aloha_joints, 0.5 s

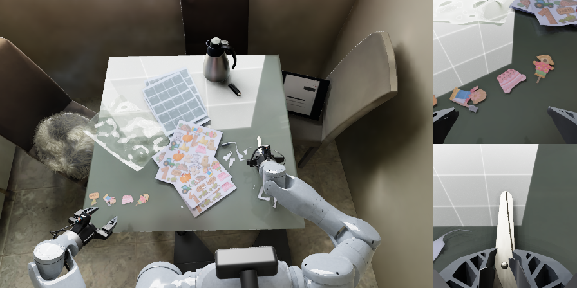R joints -64 -48 40 -108 83 28 -59, 497 -153 14, 71 0 -71, 0 -100 0, 16. L joints 137 -55 -149 -108 -15 27 -69, 259 466 89, 64 -31 -70, -45 -89 -1, 78. Camera 48 52 1146, 41 -1 -91, -5 -100 -1
[2.399, -0.959, -2.598, -1.887, -0.269, 0.474, -1.204, 0.99, -1.119, -0.837, 0.690, -1.887, 1.450, 0.494, -1.027, 0.20]

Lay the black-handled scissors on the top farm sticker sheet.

[2.399, -0.959, -2.598, -1.887, -0.269, 0.474, -1.204, 1.00, -0.953, -0.824, 0.685, -1.950, 1.495, 0.736, -0.851, 0.00]
